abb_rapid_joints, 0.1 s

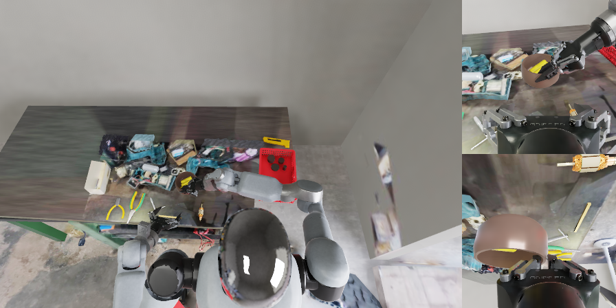R joints -7 84 -58 80 -129 30 14, 418 314 144, 5 79 -61, -100 7 1, 11. L joints 128 -71 -74 -135 -29 30 31, 304 337 186, 79 -24 -57, -27 -96 2, 102. Camera -91 34 1313, 53 2 -85, 2 -100 -1
T_ROB_R: MoveAbsJ [-7.1,84.3,-58.2,79.7,-128.6,30.1,14.2], vmax, fine, tool0;
T_ROB_R: g_MoveTo 11.1;
T_ROB_L: MoveAbsJ [128.1,-71.1,-73.5,-135.2,-28.9,29.9,31.3], vmax, fine, tool0;
T_ROB_L: g_MoveTo 101.8;

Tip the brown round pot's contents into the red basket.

T_ROB_R: MoveAbsJ [-7.0,84.3,-58.0,79.8,-128.7,29.5,14.1], vmax, fine, tool0;
T_ROB_R: g_MoveTo 0.0;
